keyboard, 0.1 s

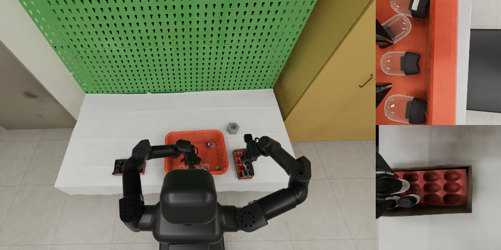R 365 1247 473, 3 100 1, 100 -3 3, 24. L -9 1334 490, 0 100 1, -100 0 -7, 52. Camera 1403, -2 85 53, 100 2 0

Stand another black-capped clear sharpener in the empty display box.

R> f3 x24 L> f3 z2
